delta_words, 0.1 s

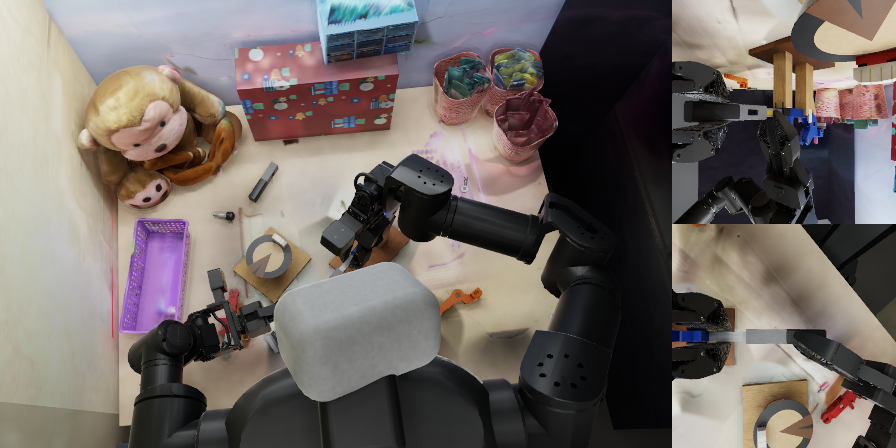R 6 1140 347, -22 94 -26, -77 0 64, 12. L -58 1147 273, 93 1 36, 2 -100 -2, 22. Camera 1266, -2 93 35, 100 2 0

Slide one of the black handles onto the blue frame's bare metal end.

R right 0 tipaway 0 close 12 L right 3 up 1 away 4 tipaway 0 close 22
